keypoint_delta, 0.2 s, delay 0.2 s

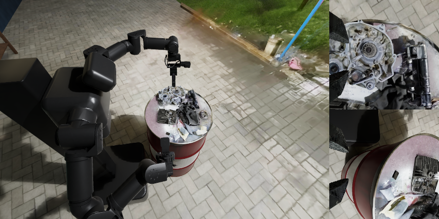R 5 928 380, -3 82 58, 100 -1 7, 52. L 81 873 958, 7 100 -6, -2 -6 -100, 53. Camera 1028, 0 78 62, 100 0 0

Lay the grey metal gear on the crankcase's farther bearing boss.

R500500500496500500505500500 L492492495500500496501501505
